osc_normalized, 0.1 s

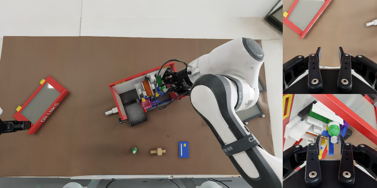R 573 -97 249, -8 44 -90, -59 -75 -31, 37. L 421 419 341, 0 1 -100, 6 -100 0, 41. Camera 451 20 890, 14 -2 -99, 0 -100 2

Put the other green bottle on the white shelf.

[0.006, -0.021, 0.046, 0.000, 0.000, 0.000, 0.17, 0.000, 0.000, 0.000, 0.000, 0.000, 0.000, 0.07]
